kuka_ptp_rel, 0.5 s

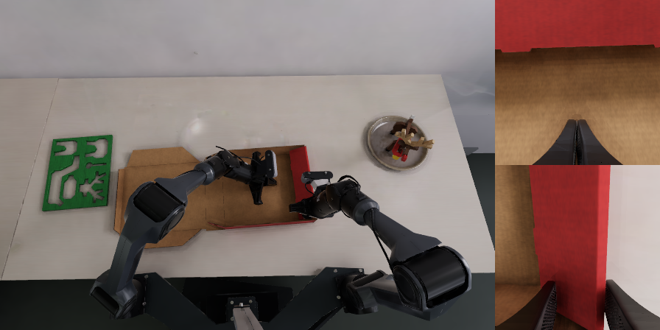R joints 12 87 -37 8 40 11, 215 -203 54, 5 13 -99, 5 -99 -13, 36. L joints -39 133 -81 -71 38 109, 319 -97 15, -1 -68 -73, -100 1 1, 0. Camera 7 -11 956, 37 -1 -93, -2 -100 0

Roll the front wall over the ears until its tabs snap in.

R: PTP_REL {A1 6.60, A2 5.63, A3 -4.79, A4 -10.71, A5 5.29, A6 14.07}
R: GRIP(26.5)
